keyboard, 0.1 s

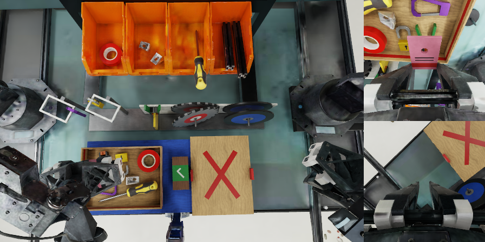R 279 441 -57, -17 96 -20, -77 0 64, 20. L -193 513 -16, -4 95 31, -99 0 -13, 43. Camera 682, 2 99 16, 100 -2 0

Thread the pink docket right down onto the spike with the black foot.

L> a8 f1 s2 e8 x43
